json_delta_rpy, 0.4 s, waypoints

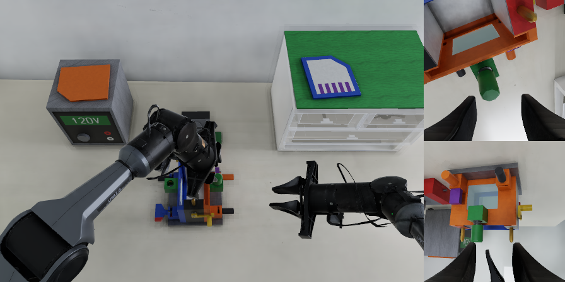R 274 -138 162, 19 81 -56, -97 22 -1, 30. L 336 4 175, 12 -32 -94, 95 -23 20, 38. Camera 4 4 865, 51 0 -86, 1 -100 0

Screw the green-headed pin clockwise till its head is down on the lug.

{"right": {"grip": 0.29}, "left": {"position": {"x": -2.1, "y": -11.2, "z": -8.6}, "rotation": {"roll": 9.3, "pitch": -3.2, "yaw": -3.8}}}
